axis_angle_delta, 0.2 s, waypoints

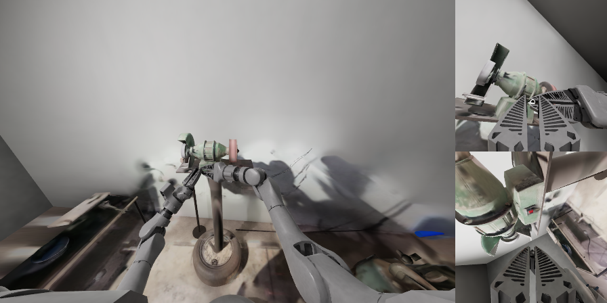R 536 173 82, 53 81 -24, -46 4 -89, 10. L 524 195 86, 80 -45 40, -58 -77 28, 29. Base. Camera -111 23 490, 91 1 -41, 0 -100 0

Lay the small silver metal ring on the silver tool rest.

right position: 0.0 0.0 0.0; rotation: -0.88 0.36 0.31 0.1; gripper: 0.6
left position: 0.1 0.0 -0.1; gripper: 2.9
base: 0.0 0.0 0.0
